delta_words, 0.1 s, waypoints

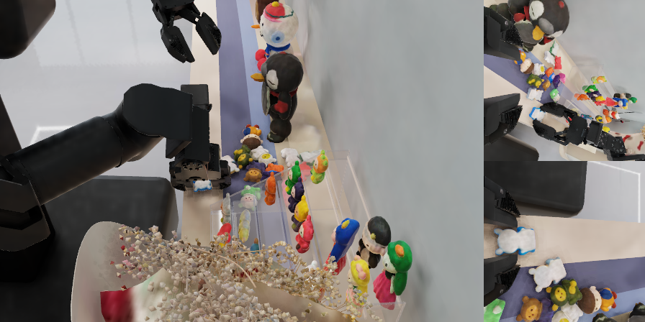R -79 669 689, -2 87 49, 100 -1 4, 40. L -84 495 916, 49 56 -67, -81 0 -59, 48. Camera 681, 0 66 75, 100 0 0

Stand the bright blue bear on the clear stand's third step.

R near 1 tipaway 0 close 7 L right 0 ccw 1 tipright 1 open 2
